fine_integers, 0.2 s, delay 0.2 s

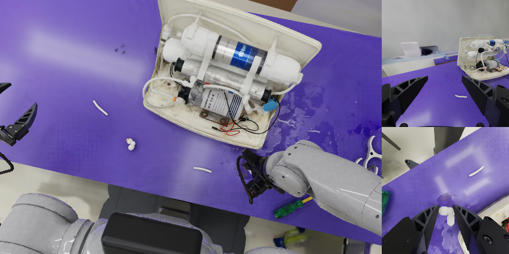R 215 -196 50, -6 21 -98, 54 83 14, 31. L 254 405 226, 88 -39 -28, -41 -91 -3, 90. Camera 150 -32 945, 16 4 -99, 21 -98 0
21476,-19632,4963,-8415,-28955,-2785,3079,25426,40497,22587,22821,-5263,17308,8980

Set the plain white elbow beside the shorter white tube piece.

20398,-15725,4919,1205,-30264,-3034,2406,25426,40497,22587,22821,-5263,17308,8980
